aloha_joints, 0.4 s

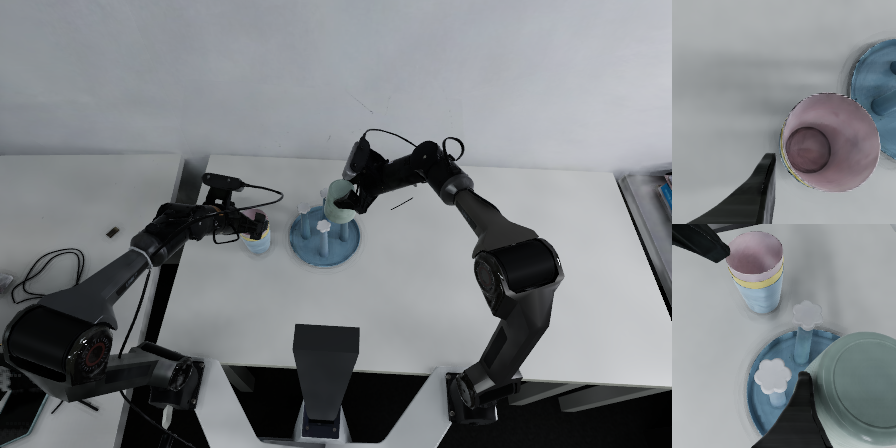R joints 20 104 -82 48 54 -78, 373 -25 206, 17 69 -70, 97 -26 -1, 60. L joints -15 75 -45 -9 30 3, 314 194 162, 53 -23 -82, -25 -96 10, 94. Camera -142 -15 900, 53 1 -85, 5 -100 2
[-0.257, 1.314, -0.793, -0.150, 0.519, 0.058, 0.91, 0.343, 1.817, -1.424, 0.834, 0.938, -1.369, 0.58]

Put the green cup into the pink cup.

[-0.161, 1.320, -0.876, -0.449, 0.634, 0.170, 0.92, 0.310, 1.796, -1.479, 0.895, 1.015, -1.136, 0.53]
